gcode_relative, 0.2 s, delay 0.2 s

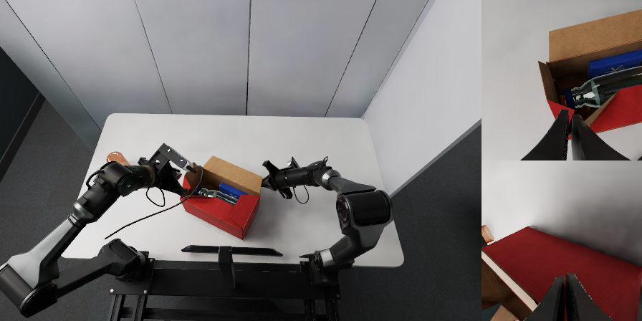R 270 -114 112, 18 70 -69, -44 -57 -69, 0. L 212 153 277, 48 -33 -81, -58 -82 -1, 0. Camera -158 -40 978, 51 1 -86, 2 -100 0

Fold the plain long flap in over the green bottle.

T1 G91 G1 X-2.5 Y1.2 Z9.0 A-0.3 B-3.5 C4.1 S0.0
